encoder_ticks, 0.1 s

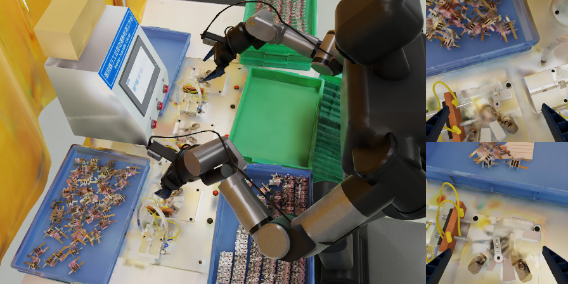R joints -20 -35 -21 -77 131 -62 57, 503 -425 62, 66 14 -74, 20 -98 0, 101. L joints -45 28 -33 -91 -153 -73 -119, 528 91 91, 56 -16 -82, -27 -96 0, 101. Camera 271 727 1192, 11 -58 -80, -98 -18 0
1820,1653,1813,1168,3543,1340,2695,101,1536,2363,1678,1015,312,1216,696,101

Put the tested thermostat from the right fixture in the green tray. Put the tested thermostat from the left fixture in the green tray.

1813,1653,1814,1185,3539,1345,2680,61,1537,2358,1674,1032,309,1231,699,62
